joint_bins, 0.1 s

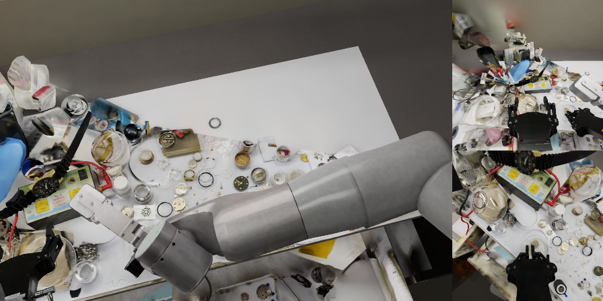R joints 66 -5 -94 -73 122 30 -62, 410 165 31, 36 20 -91, 50 -87 0, 7. L joints 10 39 -10 -124 -50 58 12, 460 311 159, 81 -10 -58, -14 -99 -2, 70. Camera 194 105 847, 36 -18 -92, -45 -90 0

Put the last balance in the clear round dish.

128 128 128 128 128 128 128 123 128 128 128 128 128 128 128 255
